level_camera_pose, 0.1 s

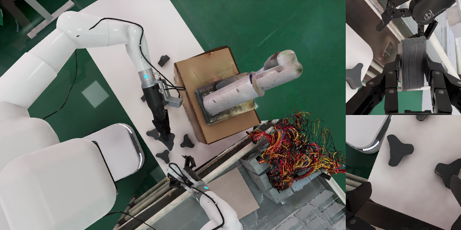R 22 1006 -165, -34 90 25, 59 0 81, 97. L -22 891 -28, 29 37 -88, -33 -83 -46, 30. Camera 1220, 0 100 8, 100 0 0
R506751209466590525559500581097 L495723243529537412467417454030

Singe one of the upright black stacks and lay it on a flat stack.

L491739234537530412477411460000
